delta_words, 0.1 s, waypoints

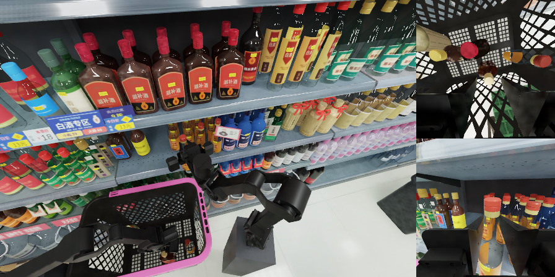R -100 538 442, -47 0 88, 88 0 47, 22. L -231 1009 156, 0 100 5, 100 0 -1, 46. Camera 736, 0 75 66, 100 0 0

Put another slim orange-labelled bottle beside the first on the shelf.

R right 0 tipaway 0 close 22 L right 1 down 5 tipaway 0 open 1
